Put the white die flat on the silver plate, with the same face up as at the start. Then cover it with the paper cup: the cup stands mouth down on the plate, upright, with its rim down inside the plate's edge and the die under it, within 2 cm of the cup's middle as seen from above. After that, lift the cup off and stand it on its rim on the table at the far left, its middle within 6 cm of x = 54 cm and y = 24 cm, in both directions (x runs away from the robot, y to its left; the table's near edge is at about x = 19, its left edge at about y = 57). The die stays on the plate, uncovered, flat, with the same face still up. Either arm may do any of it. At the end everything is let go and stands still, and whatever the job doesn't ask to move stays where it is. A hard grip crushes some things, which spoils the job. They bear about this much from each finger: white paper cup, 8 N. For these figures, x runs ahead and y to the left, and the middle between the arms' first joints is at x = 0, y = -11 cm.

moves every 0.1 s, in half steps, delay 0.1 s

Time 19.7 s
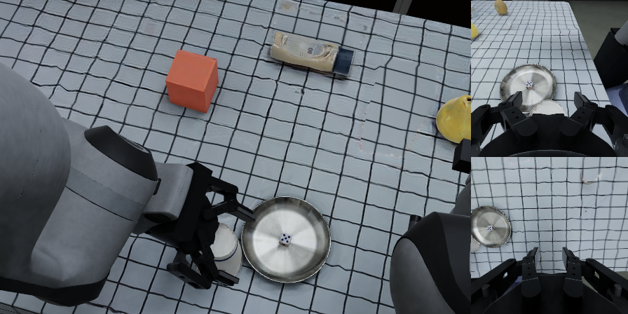C566 R565673293500600500595500470040e553549192 L505698304573566481474500403085e445554263

L499512504
L497504503
hold
L500494500
L500494500
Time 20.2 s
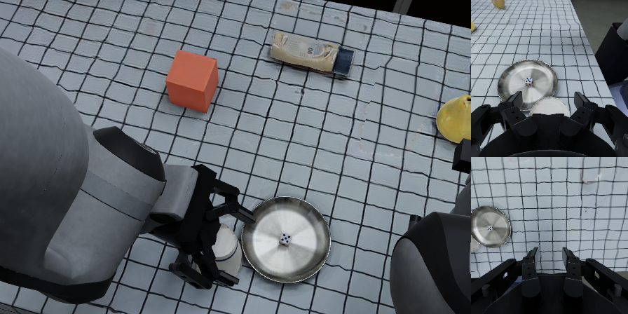C566 R565673293500600500595500470040e553549192 L505701305571567480473500404085e447555264

L500494500
L500494500
L500494498
L500494498
L499494498
L499494498
L499494496
L498494493
L498494493498500500460
L496496493498500500460
L496498493498500500460
L496498493498500500475
L496498491498500500489
